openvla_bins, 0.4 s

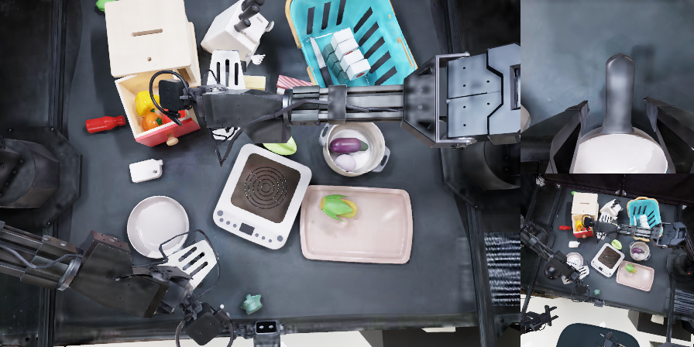R -48 -166 669, 3 -37 93, -5 93 37, 60. L -143 177 649, 2 13 99, -79 61 -6, 50. Camera 699, 0 -13 -99

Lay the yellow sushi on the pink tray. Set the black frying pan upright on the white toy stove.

128 124 138 128 128 128 254 128 129 131 128 128 128 215
